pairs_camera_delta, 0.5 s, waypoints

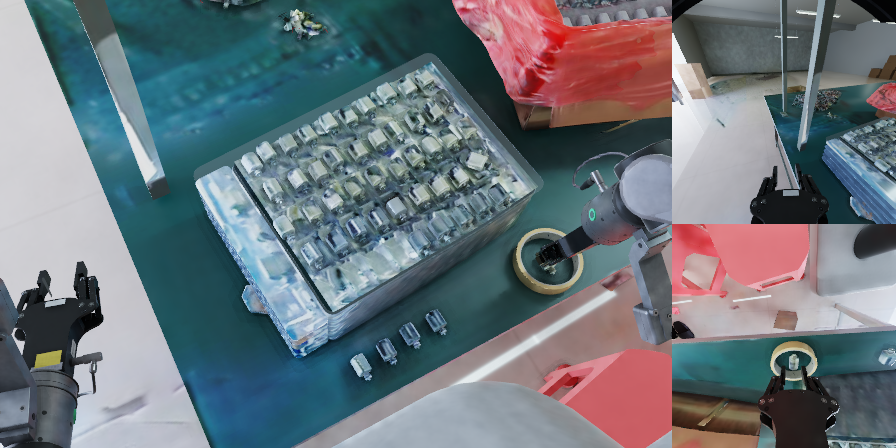R 298 40 866, -7 28 96, -93 34 -17, 28. L -299 60 704, -19 -66 73, 98 -18 9, 33. Camera 841, 0 -44 -90

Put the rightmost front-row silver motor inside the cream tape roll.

R: position x=-2 y=-26 z=-45 rotation rx=+1.3 ry=-0.1 rz=+0.5 grip=-1 | L: position x=+0 y=+1 z=+0 rotation rx=-0.1 ry=-0.1 rz=-0.1 grip=+1
